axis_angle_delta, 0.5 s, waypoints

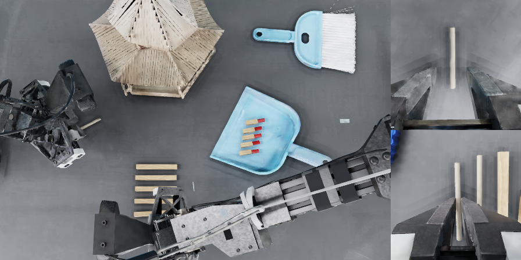R -140 62 16, 0 28 -96, 100 2 0, 3. L 57 223 14, 19 -31 -93, -86 -51 0, 27. Camera -171 -8 809, 27 1 -96, 2 -100 -1

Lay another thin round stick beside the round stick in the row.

right position: 0.0 0.6 0.7; rotation: 0.97 0.25 -0.03 1.1; gripper: 0.0
left gripper: 2.6
